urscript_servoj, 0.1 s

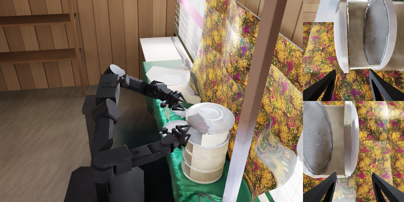R joints -38 84 44 -112 6 -6 -14, 547 -311 418, 76 65 5, -5 -2 100, 59. L joints 54 -21 -48 120 -16 -41 -39, 553 -47 392, 72 -69 -8, -7 5 -100, 58. Torso joints 80. Base. Camera 338 -1465 1397, 1 83 -56, 100 -2 0
servoj([-0.6712, 1.4747, 0.7662, -1.9608, 0.1118, -0.1059, -0.2504]) # right
rq_move(103) # right
servoj([0.9367, -0.3615, -0.8327, 2.1027, -0.2874, -0.7176, -0.6779]) # left
rq_move(107) # left
set_torso([0.080])
set_base([0.000, 0.000, 0.0000])

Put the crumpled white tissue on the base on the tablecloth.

servoj([-0.6255, 1.5593, 0.7837, -1.9730, 0.0851, -0.1887, -0.2865]) # right
servoj([0.9278, -0.4808, -0.7687, 2.1349, -0.1287, -0.7939, -0.7325]) # left
rq_move(102) # left
set_base([0.000, 0.000, -0.0010])
